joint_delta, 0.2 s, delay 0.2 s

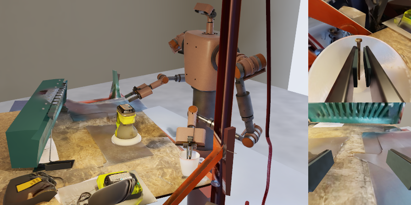R joints 61 -74 -80 -121 21 24 -1, 371 -410 133, 93 1 -35, 1 -100 -1, 78. L joints -73 -87 147 -116 76 118 -90, 303 405 91, 42 75 -51, 87 -49 1, 7. Camera 945 1675 888, -32 -88 -34, -94 34 0

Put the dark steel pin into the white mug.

R502500500497500506500500 L500500500500500500500514
